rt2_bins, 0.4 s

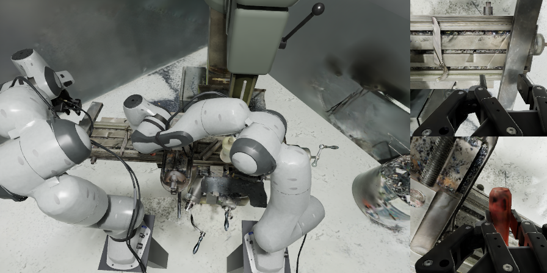R 346 248 172, 2 1 -100, -51 86 0, 26. L 445 599 285, 8 0 -100, 1 100 0, 44. Camera -187 -17 1118, 54 1 -84, 5 -100 2

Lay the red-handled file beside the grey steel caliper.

0 146 202 84 131 127 52 254 128 128 128 128 128 128 129
